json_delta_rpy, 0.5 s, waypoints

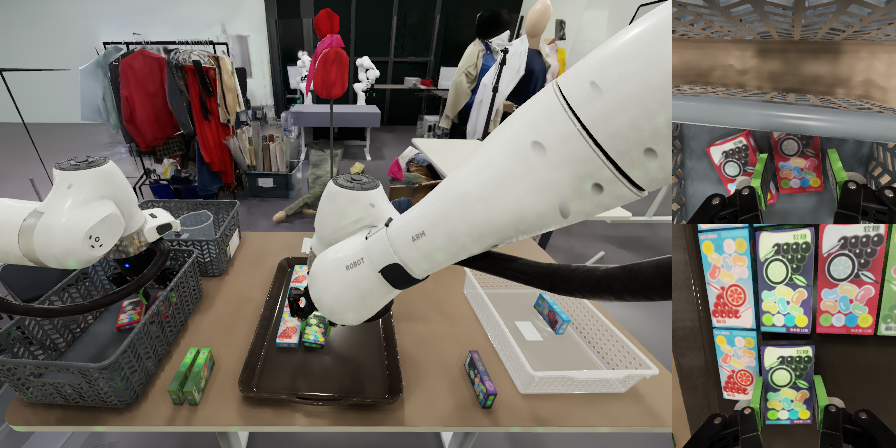R 408 43 35, 9 21 -97, -3 -98 -22, 45. L 488 409 38, 17 2 -99, 14 -99 0, 51. Camera -17 0 532, 86 0 -51, 1 -100 0

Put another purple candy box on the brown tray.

{"right": {"position": {"x": 4.6, "y": 2.8, "z": -7.5}, "rotation": {"roll": 0.1, "pitch": -0.1, "yaw": -0.1}, "grip": 0.61}, "left": {"position": {"x": 1.8, "y": -1.0, "z": -16.8}, "rotation": {"roll": -0.2, "pitch": -0.3, "yaw": 0.1}}}
